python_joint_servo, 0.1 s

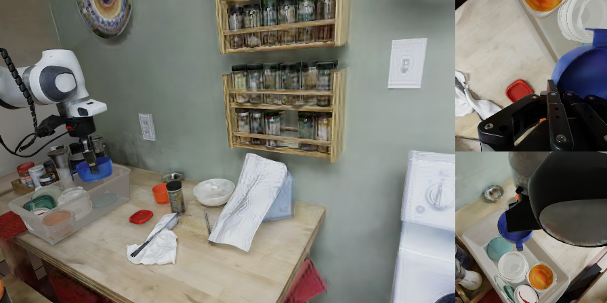R joints 4 -12 23 -143 4 133 56, 406 202 182, 3 0 -100, 56 83 2, 4. Camera -62 -609 514, 78 52 -35, 53 -85 -9
arm.servo_j([0.065, -0.209, 0.403, -2.494, 0.072, 2.322, 0.984])
arm.gripper.move(0.004)

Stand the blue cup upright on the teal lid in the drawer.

arm.servo_j([0.070, -0.086, 0.450, -2.351, 0.022, 2.269, 1.146])
arm.gripper.move(0.000)
